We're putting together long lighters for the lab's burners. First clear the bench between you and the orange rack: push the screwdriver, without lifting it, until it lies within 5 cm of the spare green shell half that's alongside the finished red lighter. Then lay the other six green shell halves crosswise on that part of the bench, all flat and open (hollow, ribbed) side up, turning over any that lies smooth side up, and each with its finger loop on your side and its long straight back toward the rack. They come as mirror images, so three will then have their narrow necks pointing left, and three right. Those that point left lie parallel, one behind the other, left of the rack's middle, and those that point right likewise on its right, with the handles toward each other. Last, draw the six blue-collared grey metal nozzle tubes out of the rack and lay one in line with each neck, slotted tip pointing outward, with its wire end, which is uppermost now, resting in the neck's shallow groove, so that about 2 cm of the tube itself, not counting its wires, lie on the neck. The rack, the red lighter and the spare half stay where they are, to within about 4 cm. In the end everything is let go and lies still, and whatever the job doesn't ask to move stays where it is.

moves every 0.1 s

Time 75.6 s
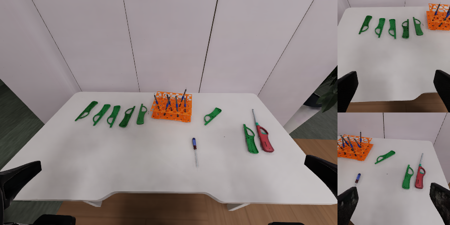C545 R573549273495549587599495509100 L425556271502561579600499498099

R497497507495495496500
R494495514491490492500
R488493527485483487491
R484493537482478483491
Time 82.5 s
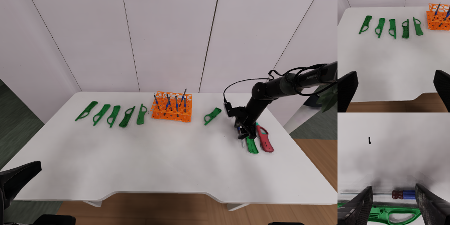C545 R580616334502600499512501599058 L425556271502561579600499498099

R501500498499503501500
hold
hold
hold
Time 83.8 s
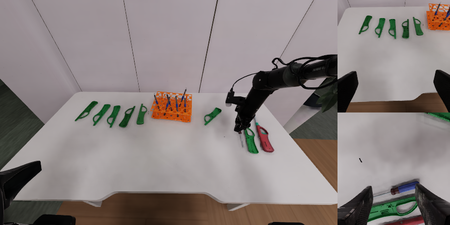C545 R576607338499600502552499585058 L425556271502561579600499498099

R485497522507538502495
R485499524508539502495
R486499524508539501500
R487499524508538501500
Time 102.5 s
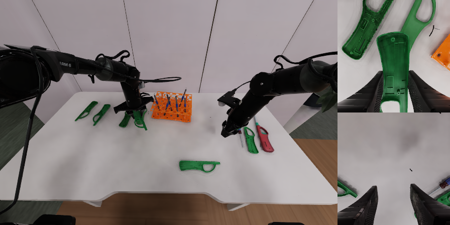C545 R557598322491599508575501566044 L466602345494599512588499548031

L563507457498470500490
L563510457498469500490
L563512459498469500490
L558516462498472501490
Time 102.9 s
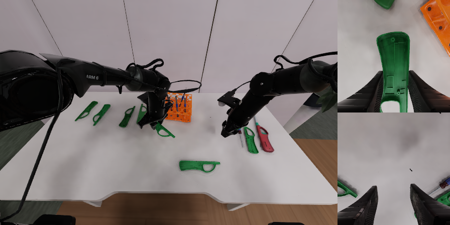C545 R557598322491599508575501566044 L486603333492599509570499571031

L553518465498474501490
L533526475498481502490
L517533485498488502490
L504533493498494502490
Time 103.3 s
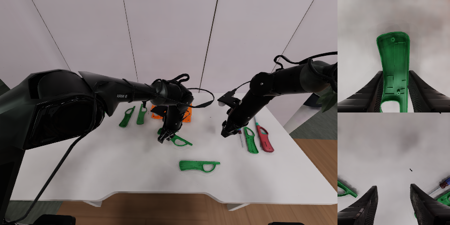C545 R557598322491599508575501566044 L501610323489599506553501585031

L499529498499496501490
L499519500
L498512500
L496510499
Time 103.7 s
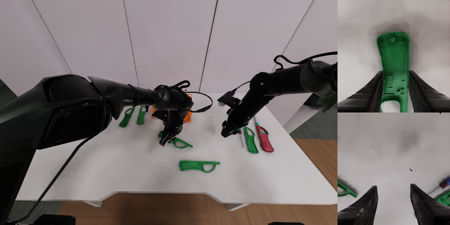C545 R557598322491599508575501566044 L502614324490599507552500586031

L495509498
L495509498
L495509498
L496508499
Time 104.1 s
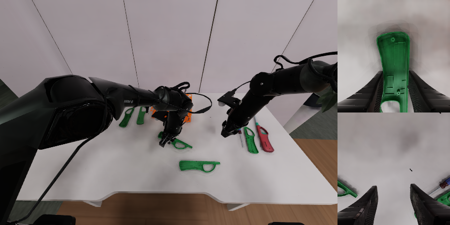C545 R557598322491599508575501566044 L501615323489599506551501586031

L497505500
L498502501500500500514
L499500501500500500514
L499499500500500500510
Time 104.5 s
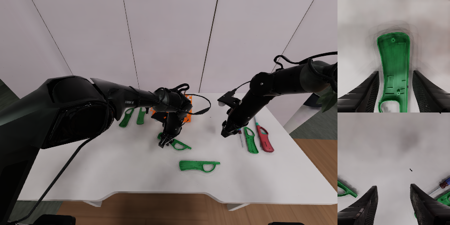C545 R557598322491599508575501566044 L500617323489599505551501586043

L500499500
hold
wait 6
L500486500
L500473500
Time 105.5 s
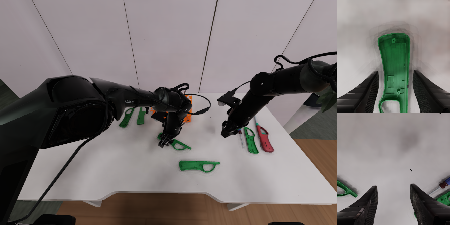C545 R557598322491599508575501566044 L500615323488599505551501586044

L488467500500509500500
L477466501500518500500
R487501501499498500500 L462476500500529500500
R475503501499496499500 L451487501500536500500
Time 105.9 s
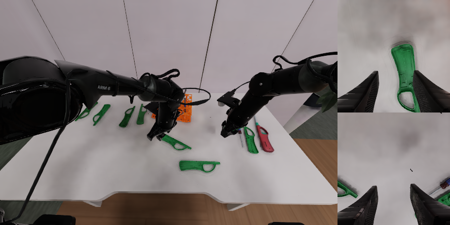C545 R555598322491599508574502567044 L491605322489599506567503574044

R454506502498493498500 L447492503501541500500
R439508502498491497500 L447493504501543499500
R430510502497490496500 L447492503501543499500
R428510501497489496500 L448492503501543499500
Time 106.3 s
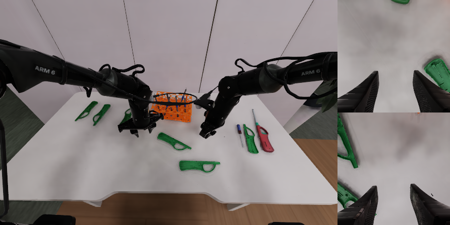C545 R539601323493600505568501573044 L473603323492599509591503541044

R428510500497489496500 L449492502501543499500
R428509500497489496500 L450492501501543498500
R433508500498490496500 L450492501501543498500
R439507499498491497500 L450492501501543498500
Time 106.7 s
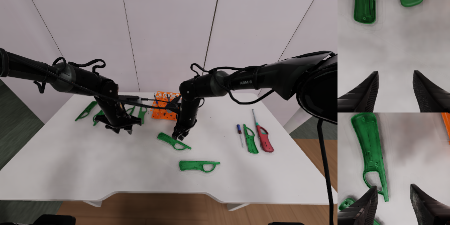C545 R512606324497600500557501582044 L452600323499600509599502488044

R454505499498493497500 L451492502501542499500
R466504499498495498500 L452492502502541499500
R482501499499497498500 L462494501502533499500
R492499499 L472495500501526498500
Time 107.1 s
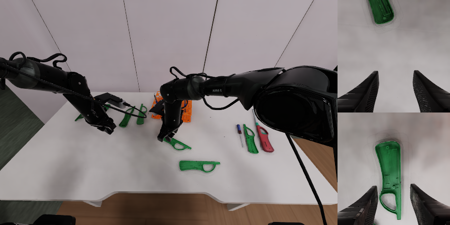C545 R501608324500600498552502585044 L435598324504599510585502448044

R497497499 L487497499500514498500
R498497499 L497498498500507498500
R497497500 L502499499
R498498500 L503499499
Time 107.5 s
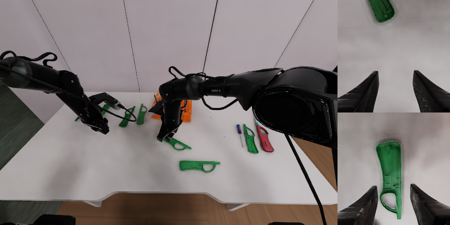C545 R501608324500600498552501585044 L433598325506599510580501440044

R498498500 L503499499
L503499499
L502499499
hold
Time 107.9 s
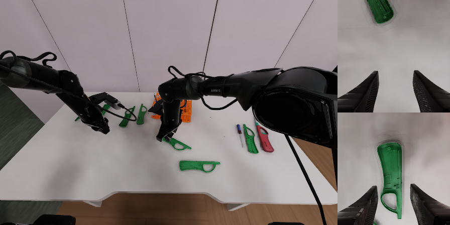C545 R501608324500600498552501586044 L433597325507599510580500440044

hold
hold
hold
R498510500
R497520500
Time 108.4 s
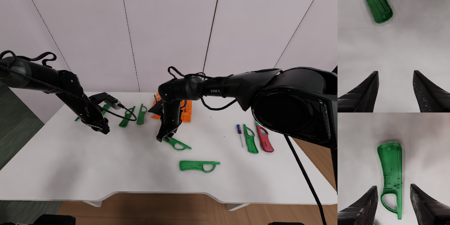C545 R501609324501600498552501586044 L433597324507599510580500440044

R497524500
R498523500
R499517500
R499513500
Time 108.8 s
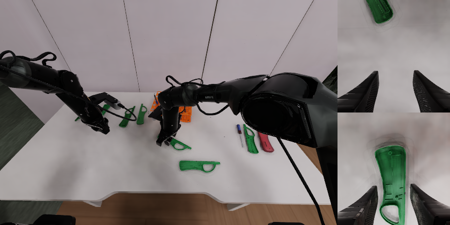C545 R500615324501600498552501586044 L433597324507599510580500440044

R500508500
R500505500
R500503499
R500503499
R500503499
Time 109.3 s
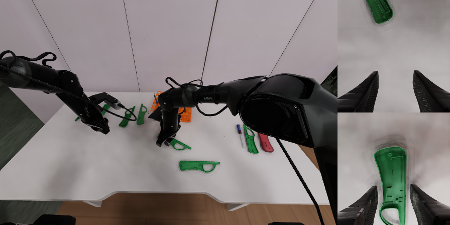C545 R500616324501600498552501586044 L433597324507599510580500440044

R501503500
R500502500
hold
R500501500500500501478
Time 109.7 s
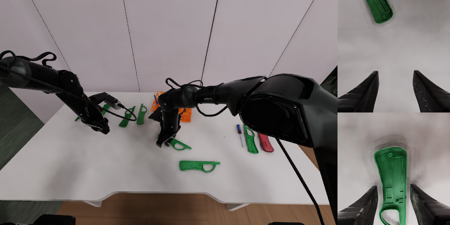C545 R500617324501600498552501586039 L433597324507599510580500440044

R500500500500500501478
R501500500500500501490
R501500500500500501493
R501500500500500500493
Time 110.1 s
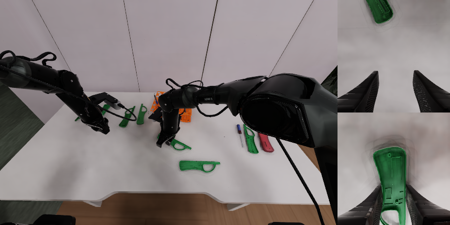C545 R500617324500600499552501586031 L433597324507599510580500440044

R501500500500500500493
R500490500
R501481500
R501472500
R500466500
